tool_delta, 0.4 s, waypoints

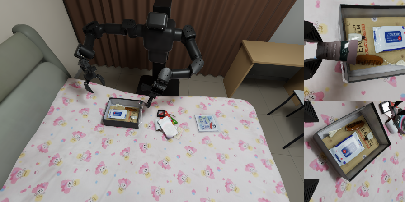R -439 911 878, 37 88 -29, -63 0 -77, 108. L -31 1006 802, -30 95 -6, 19 12 97, 34. Camera 1185, 0 76 64, 100 0 0

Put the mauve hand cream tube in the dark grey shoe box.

R500500500500500500499 L591484560503510487488
